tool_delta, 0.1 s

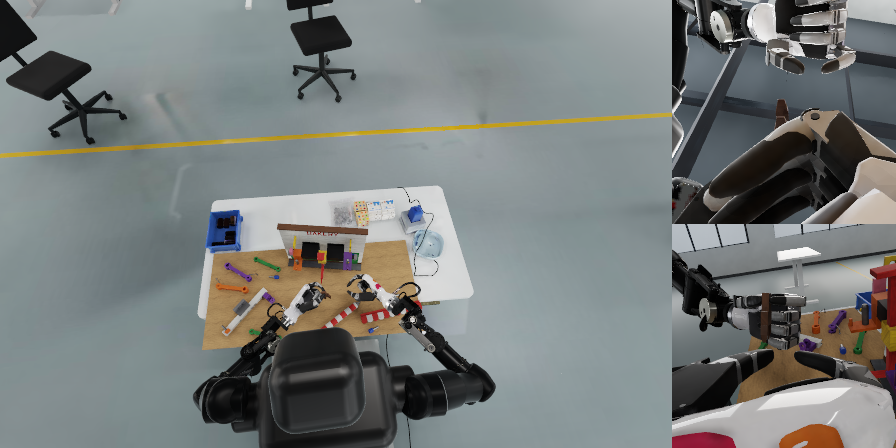R 42 1071 329, -99 14 -6, -4 14 99, 16, tips -24 124 188, -26 163 194, -32 130 140, -50 131 137, -69 135 136. L -38 1052 307, 84 -54 0, 5 9 99, 8, tips 24 132 187, 25 163 192, 33 132 138, 50 134 137, 68 137 134. Camera 1314, 0 87 49, 100 0 0

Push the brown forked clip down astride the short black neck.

R497501496500500501506t500500500i500500500 L496479492519516496492t500500500i500500500
